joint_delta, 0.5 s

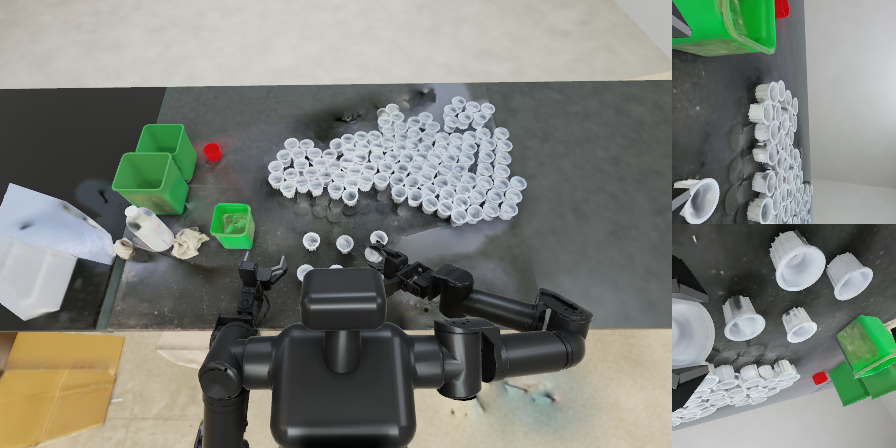R joints -26 -75 69 -137 11 20 -1, 362 -101 103, 62 66 -42, 57 -2 82, 52. L joints 44 9 6 -147 9 26 -4, 362 234 124, 96 -13 -26, -13 -99 0, 107. Camera -91 0 1195, 46 1 -89, 0 -100 -2

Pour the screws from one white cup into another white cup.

R583429445511279387425490
